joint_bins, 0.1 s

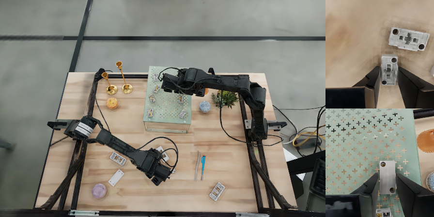R joints -15 116 107 -73 28 80, 189 -79 175, 49 1 -87, -12 -99 -8, 20. L joints -25 128 92 -57 0 -72, -175 93 13, 2 3 -100, -68 -73 -3, 20. Camera -310 10 1022, 42 1 -91, 1 -100 -1

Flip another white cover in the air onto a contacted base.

128 132 133 122 129 128 0 128 128 128 128 128 128 0
